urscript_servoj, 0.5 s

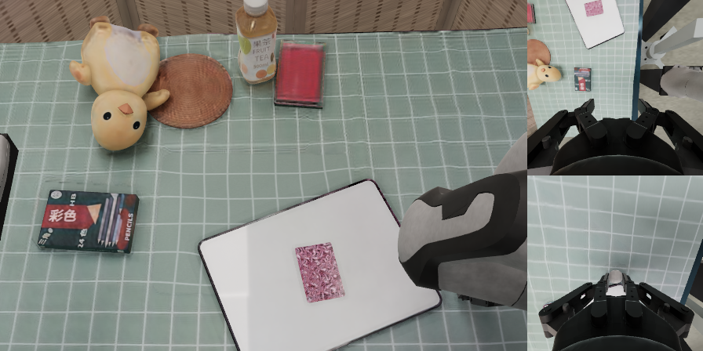R joints 9 11 -14 -152 12 161 25, 411 -294 41, -3 2 -100, -100 -9 2, 26. L joints 0 -41 1 -154 0 113 45, 327 255 310, 0 -1 -100, -100 -1 0, 85. Camera 103 -13 867, 50 0 -87, -1 -100 0
servoj([0.1646, 0.1984, -0.2489, -2.6485, 0.2061, 2.8042, 0.4283]) # right
rq_move(177) # right
servoj([0.0017, -0.7199, 0.0177, -2.6905, -0.0022, 1.9731, 0.7926]) # left
rq_move(0) # left

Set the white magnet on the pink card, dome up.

servoj([0.1834, 0.1722, -0.2649, -2.6712, 0.1796, 2.8099, 0.4627]) # right
rq_move(212) # right
